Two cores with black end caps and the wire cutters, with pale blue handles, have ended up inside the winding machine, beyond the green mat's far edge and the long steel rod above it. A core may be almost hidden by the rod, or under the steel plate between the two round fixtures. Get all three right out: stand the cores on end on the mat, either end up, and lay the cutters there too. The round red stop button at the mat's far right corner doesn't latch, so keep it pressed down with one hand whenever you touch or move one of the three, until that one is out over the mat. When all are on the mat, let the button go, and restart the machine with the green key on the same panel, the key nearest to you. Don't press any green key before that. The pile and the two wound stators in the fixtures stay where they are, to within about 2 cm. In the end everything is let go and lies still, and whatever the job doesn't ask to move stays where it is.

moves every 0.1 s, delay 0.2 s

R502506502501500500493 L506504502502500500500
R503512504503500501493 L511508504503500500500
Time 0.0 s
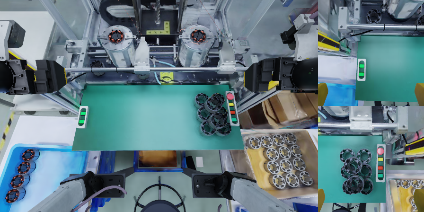C570 R567579297501590544600499501094 L429576296499586551600500503094

R507523506506500501477 L520516506506499501500
R509528506509500502481 L526520507510497501500
R505522502508499502491 L522517502508495500500
R503524503508498503473 L520518501507493500494
R504526507510497503473 L521520506509492500494
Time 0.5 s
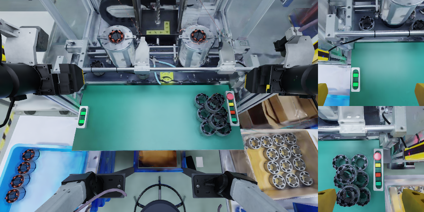C570 R571589301502587549600499497069 L437582300499582557600501500094

R506532507510497503488 L525525507510493500500
R502523504507497503500 L515519503507493500500
R501523504507497503475 L514518504507492500484
R503523508510497503475 L518518508510492501484
R505531508510497503488 L524523508511492501492
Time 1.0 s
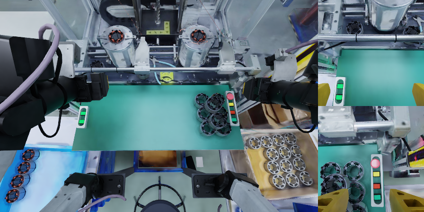C570 R575603304500582557600502496036 L448592303498575566600501503085

R501523504507497503500 L514519504507492501500
R499522504505496503489 L512518504508491501478
R500522507507497502490 L515518509511492501478
R502529508506497502500 L522525509511493501489
R499526504502497503500 L512522505506493502500
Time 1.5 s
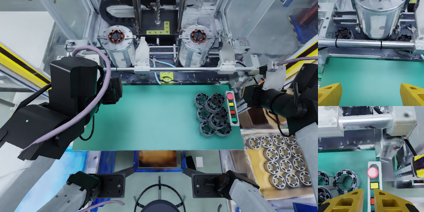C570 R577615307499575566600504496007 L458600307495565576600501506057

R498525503501497503496 L512523505506492503485
R498523506502497501500 L516521509509492502485
R499526506502498501500 L521526510510493502493
R498523503 L512524506506493503500
R497519503 L508519504505493503495
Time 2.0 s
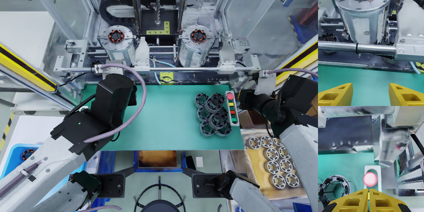C570 R579626310498572569600505497000 L470609312492554584600500509038

R497514504 L508513505507494502495
R496514504 L509513505506495502500
R496513502 L506515502504495503500
R497510502 L504512502504495502500
R497507502 L503508501503496501500
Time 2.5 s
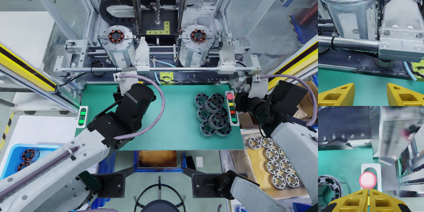C570 R579634311498572569600505497000 L476617314488547588599500513033

R497506503 L501507501503497501500
R497506503 L502506501503497501500
R496506502 L503508501502497502500
R496506502 L503508501502498502500
R496504502 L502506501502498501500
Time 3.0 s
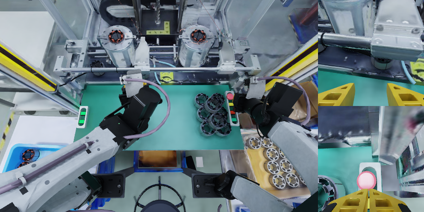C570 R579637312498572569600506497000 L479620315486543589599500515033

R496503502 L500503500
R496501502 L499503499
R496500502 L499502499
R496500502 L499502499
R496500502 L499502499
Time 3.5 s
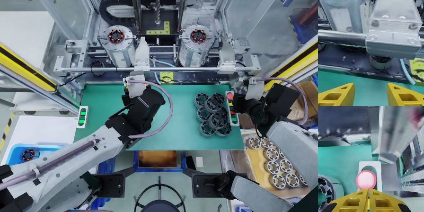C570 R579638312498572569600506497000 L480621316485541590599501516033

R496500502 L499502499
R496500501
R497500501
R498500501
hold
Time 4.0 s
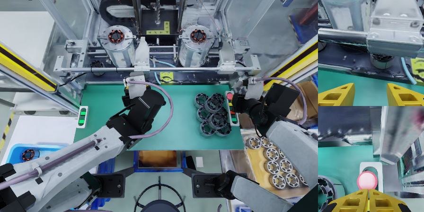C570 R579638312497572569600506498000 L480622316484541590599501517033

hold
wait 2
R499505503 L504504502502500500500
R498511507 L509508504503499501500
R498518506 L517518506505498502500
R499522503 L523523508507497503500
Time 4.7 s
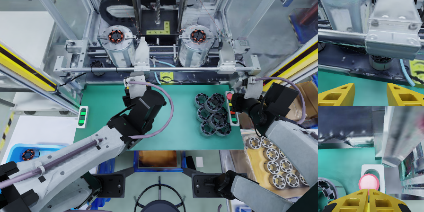C570 R578639313496571570600506499000 L481622316484539591598500517033

R501516500 L516517506505497503500
R501512498 L516516508506496503500
R502508499 L521510513511496500500
R502509499 L525515514510496501500
R502509498 L518512510506497504500
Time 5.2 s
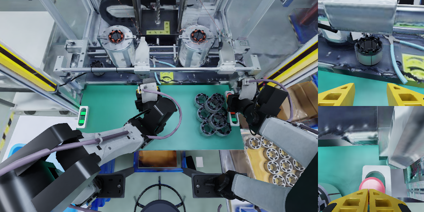C570 R577645315495571570600507500000 L489632318482531593598499519033

R502507497 L515506510506497504500
R502508495497501500500 L515501511507498502500
R502508495497501500500 L515504511506498503500
R502508495497501500500 L513505509504499504500
R502508495497501500500 L511503508503499503500
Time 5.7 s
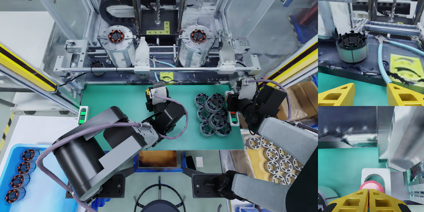C570 R577645316495570571600507500000 L496638321479522595598497522033

R502507495497501500500 L510500507502499503500
R502507495497501500500 L510499508503499502500
R501507495497501500500 L511499508503500502500
R501507496 L510502508502500502500
R501507496497501500500 L509501507
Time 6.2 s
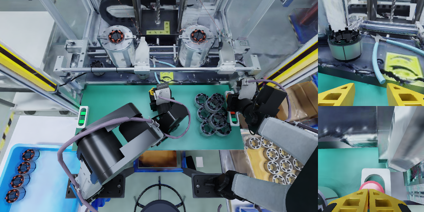C570 R577645316495570571600507500000 L499641323477517596597497523033

R501507496497501500500 L508499506
R501507496497501500500 L507496505
R502507495497501500500 L506496505
R502507495497501500500 L506496505
R501507496497501500500 L506496505
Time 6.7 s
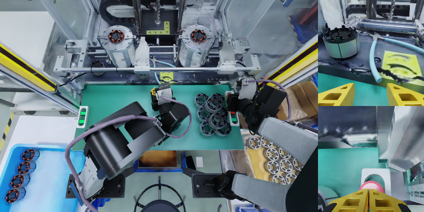C570 R577645316495570571600507500000 L500643324477517596597499524033

R501507496 L505497504
R501507496497501500500 L502498502
R501507495497501500500
R501507495497501500500
R502507495497501500500
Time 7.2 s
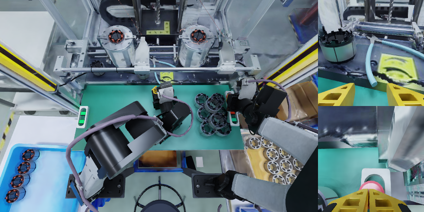C570 R577645316495570571600507500000 L501642325477516596597499523033

R502507495497501500500
R501507496497501500500
R501507496497501500500
R501507496497501500500 L497502507501499500500
R501507495497501500500 L494503513
R501507495497501500500 L493504514
R502507495497501500500 L491505514
R502507496497501500500 L495504513
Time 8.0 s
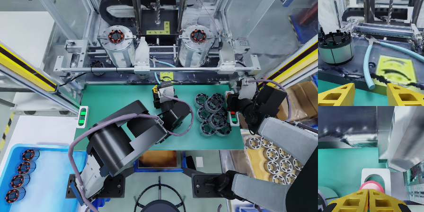C570 R577645316495570571600507500000 L501642327477514596597498524033

R501507496497501500500 L497504512
R501507496 L497504511
R501507496497501500500 L497504509
R501507495497501500500 L497504509
R501507495497501500500 L498504509
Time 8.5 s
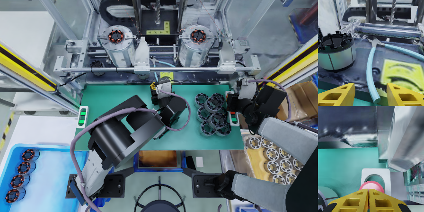C570 R577645316495570571600507500000 L499643331476515596597499525033

R502507495497501500500 L498503508
R502507495497501500500 L498502505
R501507496497501500500 L499501503
R501507496 L499501503
R501507496497501500500 L498501503
